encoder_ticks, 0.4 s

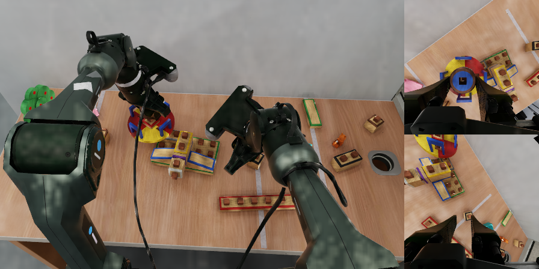R joints 9 69 -45 -2 43 -44, 281 -105 142, 46 8 -88, 74 -59 33, 27. L joints -1 100 -76 -9 60 39, 377 125 124, 21 -14 -97, -58 -82 -1, 51. Camera -112 -31 712, 58 3 -81, 6 -100 0
2148,2838,1533,2029,2537,1546,27,2035,3181,1178,1946,2734,2492,51

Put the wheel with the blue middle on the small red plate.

2148,2839,1533,2029,2537,1546,28,2038,3187,1179,1947,2739,2488,10
